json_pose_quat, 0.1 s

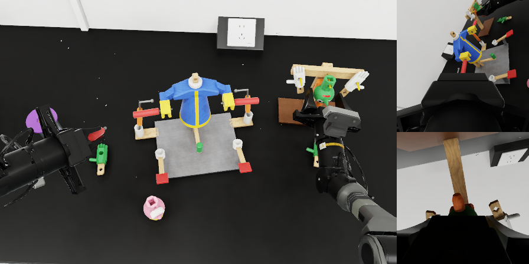R 616 -338 134, 99 -14 0, 14 97 17, 72. L 447 176 259, 64 -64 -43, -72 -30 -62, 13. Camera 135 -4 824, 49 -2 -87, -3 -100 1
{"right": {"position": [0.616, -0.338, 0.134], "rotation": [0.707, 0.112, 0.698, 0.012], "gripper": 0.072}, "left": {"position": [0.447, 0.176, 0.259], "rotation": [0.007, 0.607, -0.590, 0.533], "gripper": 0.013}}

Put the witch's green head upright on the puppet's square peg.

{"right": {"position": [0.617, -0.338, 0.135], "rotation": [0.709, 0.110, 0.696, 0.009]}, "left": {"rotation": [0.006, 0.606, -0.591, 0.533], "gripper": 0.000}}
